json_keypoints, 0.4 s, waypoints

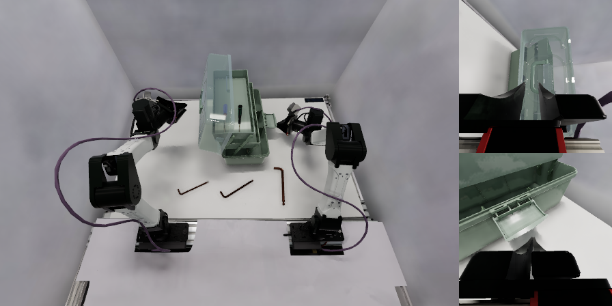R 514 -206 60, 55 81 -19, 83 -56 0, 0. L 472 233 239, 89 -41 -19, 3 -38 92, 30. Camera -119 23 854, 51 2 -86, 0 -100 -2
{"right": {"points": [448.0, -303.6, 83.6, 505.5, -200.4, 60.1, 522.1, -211.6, 60.2]}, "left": {"points": [364.7, 282.5, 262.3, 472.4, 224.0, 262.2, 471.1, 242.9, 216.2]}}

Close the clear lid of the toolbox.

{"right": {"points": [447.7, -303.5, 82.9, 505.2, -200.4, 59.3, 521.8, -211.5, 59.3]}, "left": {"points": [367.8, 280.3, 235.8, 474.3, 220.2, 243.9, 474.0, 234.0, 195.6]}}
